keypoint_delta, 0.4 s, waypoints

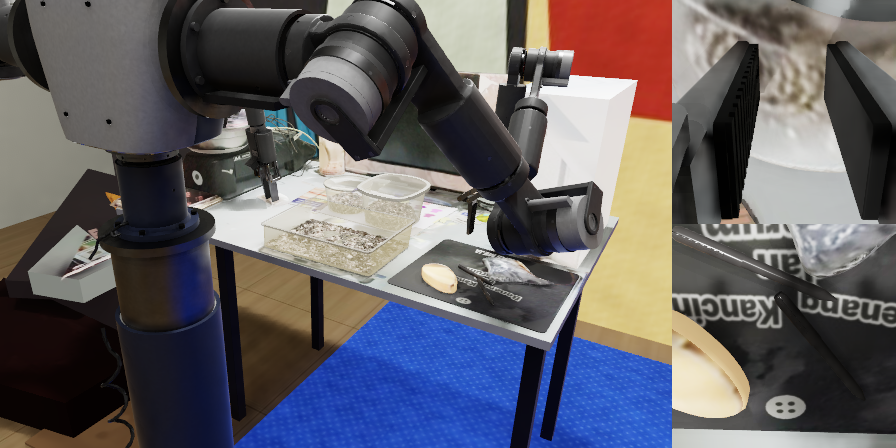R 305 445 988, -4 100 -2, 83 2 -56, 74. L -182 517 1447, 12 99 11, -65 0 76, 23. Camera 539, 0 39 92, 100 0 0

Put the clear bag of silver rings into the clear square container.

R498500501499500500499500500 L492501480495501501501501494
